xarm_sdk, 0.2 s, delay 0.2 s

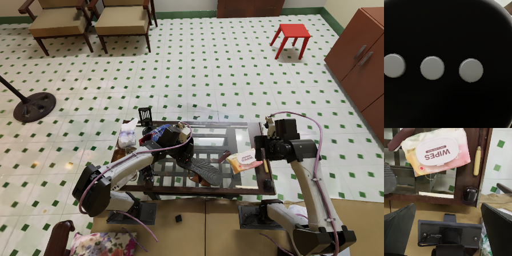R 211 -290 327, 49 4 -87, 9 -100 0, 87. L 271 92 213, 48 -42 -76, -59 -80 7, 86. Camera -134 7 1047, 55 3 -83, 4 -100 -2
right.set_servo_cartesian([211.4, -290.5, 327.0, 179.9, -29.2, 5.1])
right.set_gripper_position(847)
left.set_servo_cartesian([271.0, 92.0, 212.8, 174.7, -39.8, -33.1])
left.set_gripper_position(844)

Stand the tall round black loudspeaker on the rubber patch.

right.set_servo_cartesian([211.7, -290.8, 327.2, 179.9, -29.2, 5.3])
right.set_gripper_position(850)
left.set_servo_cartesian([248.7, 95.8, 210.4, 172.0, -41.8, -31.1])
left.set_gripper_position(687)
